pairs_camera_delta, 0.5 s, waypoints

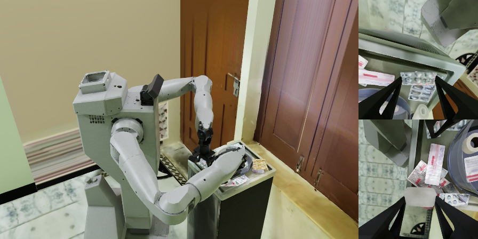R 230 304 1762, -22 62 75, 78 -35 52, 61. L 137 244 1930, 1 83 56, -72 -39 58, 73. Base. Head -6 47. Camera 1309, 0 -83 -56

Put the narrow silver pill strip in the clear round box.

R: grip=-5 | L: position x=+5 y=-36 z=-27 rotation rx=-0.2 ry=+0.2 rz=-0.6 grip=-5 | head pan=+0.0 tilt=+0.1
